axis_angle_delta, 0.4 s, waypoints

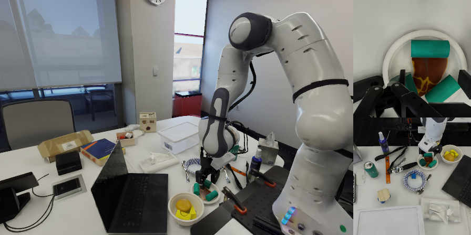R 353 18 65, -15 1 -99, -3 100 2, 76. Camera -69 565 673, 73 -58 -36, -61 -79 3

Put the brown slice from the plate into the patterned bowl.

position: -0.7 0.5 0.9; rotation: -0.40 -0.30 -0.86 2.2; gripper: 7.6
